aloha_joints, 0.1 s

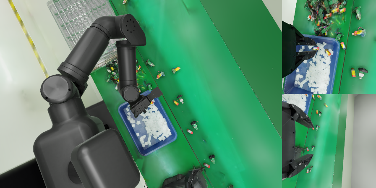R joints 25 -12 -32 -156 -2 72 43, 371 -332 234, 78 22 -59, 27 -96 0, 108. L joints 98 141 49 -137 150 -32 63, 206 101 48, -1 0 -100, 27 -96 0, 24. Camera 207 89 1047, 3 7 -100, 93 -38 0
[1.717, 2.456, 0.851, -2.394, 2.622, -0.565, 1.098, 0.22, 0.437, -0.210, -0.553, -2.717, -0.042, 1.261, 0.751, 1.00]

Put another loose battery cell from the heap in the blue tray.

[1.609, 2.304, 0.864, -2.408, 2.704, -0.389, 1.081, 0.23, 0.437, -0.210, -0.553, -2.717, -0.042, 1.261, 0.751, 1.00]
